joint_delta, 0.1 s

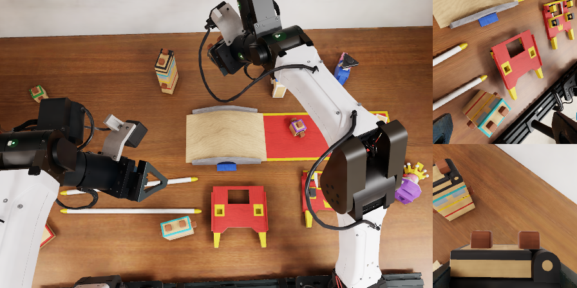R joints 21 127 116 -36 -11 -17, 545 -1 188, 54 42 -72, 66 -75 6, 63. L joints 1 74 67 -78 39 21, 223 153 219, 7 -63 -78, -37 -74 57, 75. Camera 66 30 793, 36 -1 -93, -3 -100 0

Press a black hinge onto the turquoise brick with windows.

R544353319584425410459 L517567566461636526499
